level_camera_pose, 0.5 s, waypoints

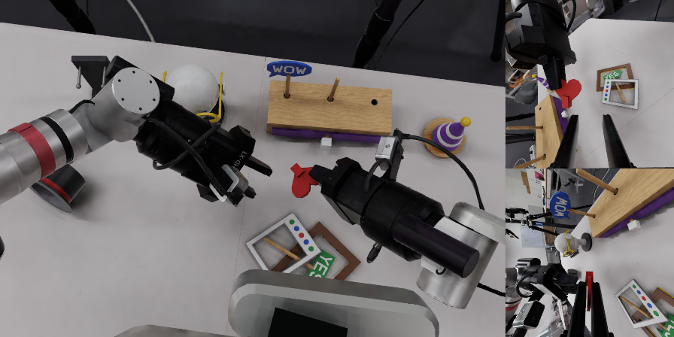R 104 775 180, -64 55 53, 47 83 -30, 5. L 4 792 181, 78 55 -30, -56 42 -71, 32. Camera 934, 0 97 24, 100 0 0
R526694295436555553547583470005 L501698295578555470444542429032

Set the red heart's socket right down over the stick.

R524688320462583541521551416000 L489691299584551480452551428032
